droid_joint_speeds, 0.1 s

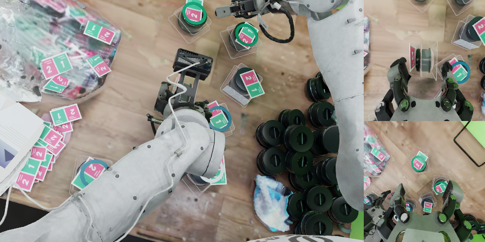R joints -38 -83 77 -53 -66 -17 74, 597 -160 133, 32 33 -89, 42 -89 -17, 102. L joints 63 -86 -31 -80 62 38 -40, 418 -55 49, 59 -23 -77, -28 -96 8, 81. Camera 148 201 861, 25 -28 -92, -8 -96 27

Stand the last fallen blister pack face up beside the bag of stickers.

[0.14, -0.06, 0.03, 0.13, 0.08, -0.05, 0.06, 0.15, 0.00, -0.04, -0.01, 0.07, -0.01, -0.02, 0.03, 0.34]
